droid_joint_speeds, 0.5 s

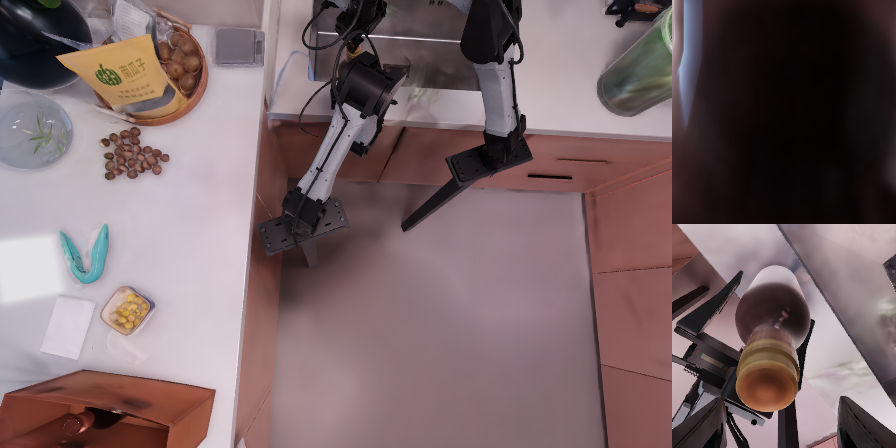R joints 34 126 116 -80 1 2, 355 -18 266, 1 -1 -100, 52 -85 1, 56. L joints -52 144 43 79 -46 -16, 356 -7 107, 96 -6 -26, -7 -100 0, 93. Camera -173 271 1036, 17 -11 -98, -35 -93 4

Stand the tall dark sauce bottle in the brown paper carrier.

[-0.26, -0.29, -0.35, 0.05, 0.00, -0.26, 0.42, -0.01, -0.48, -0.13, -0.45, 0.07, -0.06, 0.18]
